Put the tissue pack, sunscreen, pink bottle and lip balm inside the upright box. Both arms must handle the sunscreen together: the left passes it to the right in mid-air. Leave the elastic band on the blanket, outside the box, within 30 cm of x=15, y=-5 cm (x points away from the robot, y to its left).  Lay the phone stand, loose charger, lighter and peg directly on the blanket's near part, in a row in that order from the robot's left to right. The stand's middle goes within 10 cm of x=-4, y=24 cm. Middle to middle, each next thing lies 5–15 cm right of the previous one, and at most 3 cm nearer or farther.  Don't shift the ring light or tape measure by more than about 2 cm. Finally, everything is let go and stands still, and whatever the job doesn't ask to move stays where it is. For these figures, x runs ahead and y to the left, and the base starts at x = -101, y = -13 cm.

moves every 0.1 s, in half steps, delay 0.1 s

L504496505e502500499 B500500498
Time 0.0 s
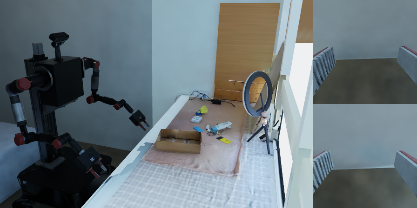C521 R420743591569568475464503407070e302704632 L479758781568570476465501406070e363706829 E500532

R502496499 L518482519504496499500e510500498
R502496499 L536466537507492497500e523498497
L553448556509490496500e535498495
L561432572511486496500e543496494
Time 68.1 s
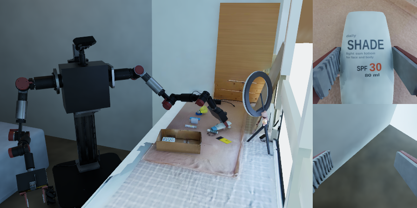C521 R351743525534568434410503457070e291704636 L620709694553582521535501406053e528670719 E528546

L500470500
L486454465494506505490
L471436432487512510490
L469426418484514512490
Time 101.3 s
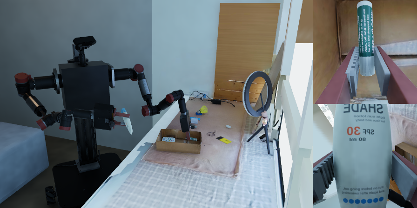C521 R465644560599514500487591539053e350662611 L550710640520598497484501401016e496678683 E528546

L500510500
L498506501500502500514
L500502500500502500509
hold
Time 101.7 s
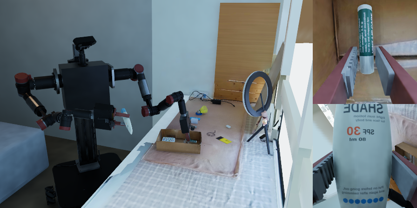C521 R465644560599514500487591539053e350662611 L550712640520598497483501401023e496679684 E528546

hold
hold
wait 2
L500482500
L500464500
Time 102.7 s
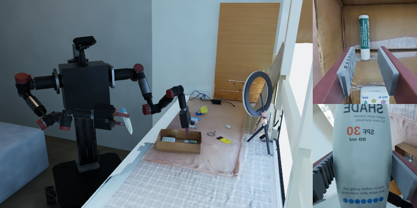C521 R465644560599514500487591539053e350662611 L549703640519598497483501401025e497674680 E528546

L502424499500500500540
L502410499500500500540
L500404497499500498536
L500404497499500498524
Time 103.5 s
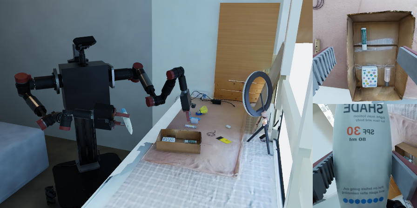C521 R465644560599514500487591539053e350662611 L549674640520598497483501401070e504656673 E528546

hold
B499503506
B497506511
B496509516
B495512518
B495513520
B495513520
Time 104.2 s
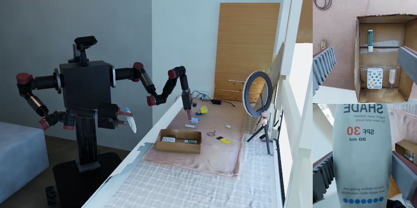C521 R470644564599514502486591539053e354662613 L552674646520598498486501401070e506656677 E528546

B495513520
B495513521
B495513521
B495513521
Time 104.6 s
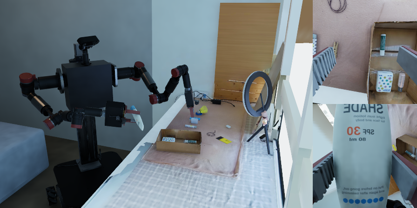C521 R478644571599514506485591538053e360662615 L557674656520598498489501401070e509656686 E528546

B495513521
B495513520
B495513520
B495513520
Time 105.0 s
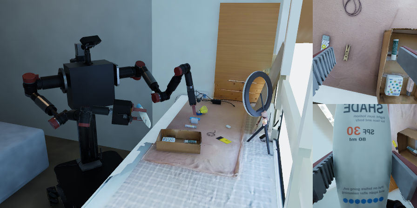C521 R486644579598514510483591538053e366662617 L561674667520598499494501400070e513656694 E528546

B495512520
B495512521
B495512521
B495513521
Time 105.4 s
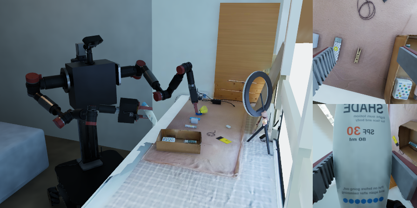C521 R493644586598514514482591537053e372662620 L565674677520598500497501400070e515656702 E528546

B495513521
B495513520
B495513520
B495513520
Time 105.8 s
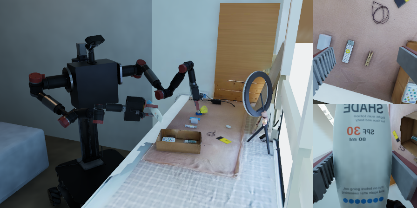C521 R500644594597514518480591536053e378662623 L568674688520598501502501400070e518656711 E528546

B495513520
B495513521
B495513521
B495513521
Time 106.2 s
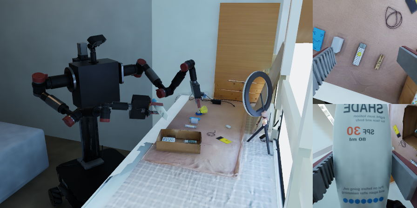C521 R507644602597514522479591535053e383662626 L571674698520598502505501400070e520656720 E528546

B495513521
B496513520
B496513520
B496513520
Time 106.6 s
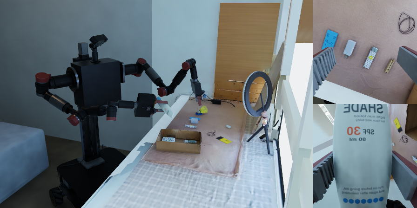C521 R513644610596514526477591534053e389662629 L574674709520598502510501400070e521656729 E528546

B497513520
B499514521
B501515521
B503515521
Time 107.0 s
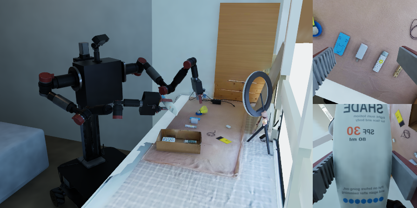C521 R520644619594514529476591533053e395662633 L576674720520598503513501401070e523656737 E528546

B503516520
B504515520
B503516520
B503516520
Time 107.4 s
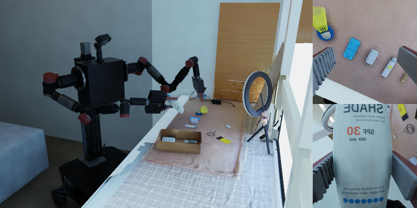C521 R528644626593514533475591532053e402662635 L580674730520598504517501402070e526656745 E528546

B503516521
B503515521
B503515521
B503515521
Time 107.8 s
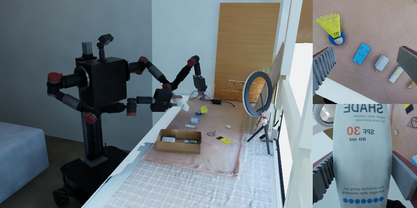C521 R535644634592514537473591531053e410662638 L583674740520598505521501402070e529656753 E528546

B503515520
B504516520
B504516520
B504516520
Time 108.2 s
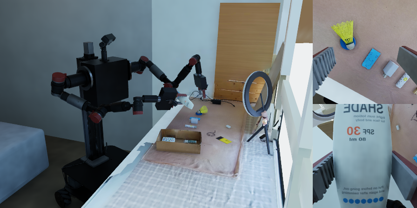C521 R543644643590514541472591530053e417662642 L586674750519598506525501403070e532656761 E528546

B503516521
B503515521
B503515520
B503515520
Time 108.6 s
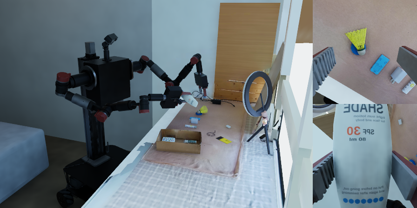C521 R550644651589514544471591529053e424662645 L589674760519598506529501404070e534656769 E528546

B503516520
B503516520
B503516521
B504516521
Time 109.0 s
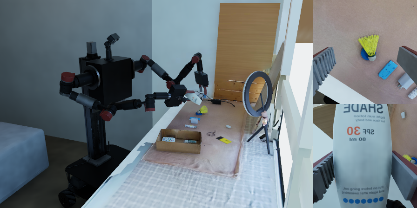C521 R556644660587514548470591528053e431662649 L591674770519598507533501406070e536656777 E528546

B504515521
B504515520
B503515520
B503515520
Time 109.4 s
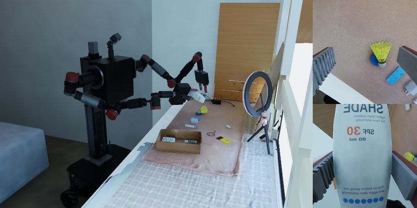C521 R562644668585514551469591527053e437662653 L593674780519598508536501407070e537656784 E528546

B503516520
B503516521
B503512515
B502507509
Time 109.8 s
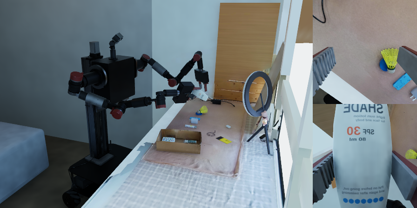C521 R568644678583514554468591526053e444662657 L594674791518598509540501408070e538656793 E528546

hold
hold
hold
hold
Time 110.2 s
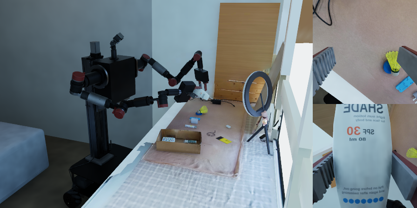C521 R570644681582514556467591525053e446662658 L594674795518598509542501409070e539656796 E528546

R498508496492500498490e500500496
R493530488472498497490e499502488
R487558477446494496490e499502476
R480586457424490497490e497504466
R471606433410486500490e494504458
